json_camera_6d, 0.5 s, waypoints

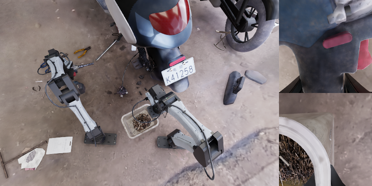R 76 119 849, -26 38 89, 86 -33 39, 8. L -502 -104 1011, -13 36 92, 99 3 13, 47. Camera 951, -1 -45 -89
{"right": {"position": [0.076, 0.119, 0.849], "rotation": [-0.439, -0.864, 0.245, 0.862, -0.327, 0.388], "gripper": 0.008}, "left": {"position": [-0.502, -0.104, 1.011], "rotation": [-0.023, -0.931, 0.364, 0.991, 0.027, 0.132], "gripper": 0.047}}

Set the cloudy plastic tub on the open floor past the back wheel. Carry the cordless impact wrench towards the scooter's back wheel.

{"right": {"position": [0.076, 0.119, 0.849], "rotation": [-0.439, -0.864, 0.245, 0.862, -0.327, 0.388], "gripper": 0.000}, "left": {"position": [-0.503, -0.104, 1.016], "rotation": [-0.024, -0.932, 0.360, 0.991, 0.026, 0.133], "gripper": 0.002}}
